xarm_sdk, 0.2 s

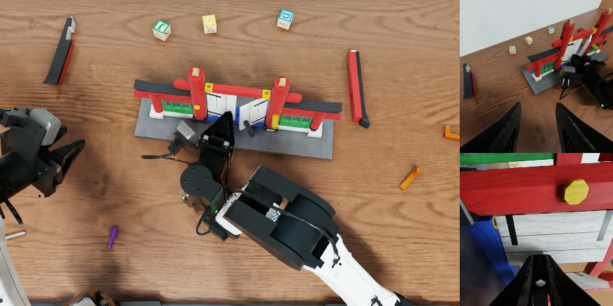R 394 34 70, 96 -30 0, 1 0 100, 16. L 288 294 220, 70 -51 -50, -59 -81 0, 41. Camera 31 37 885, 33 -1 -94, 1 -100 1
right.set_servo_cartesian([393.9, 33.6, 70.1, 90.3, 0.3, 72.8])
right.set_gripper_position(145)
left.set_servo_cartesian([288.3, 293.5, 219.5, 179.8, -60.0, -35.8])
left.set_gripper_position(375)

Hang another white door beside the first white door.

right.set_servo_cartesian([392.7, 33.0, 68.0, 90.4, 0.4, 73.2])
right.set_gripper_position(9)
left.set_servo_cartesian([288.3, 293.3, 219.8, 179.8, -60.0, -35.7])
left.set_gripper_position(374)
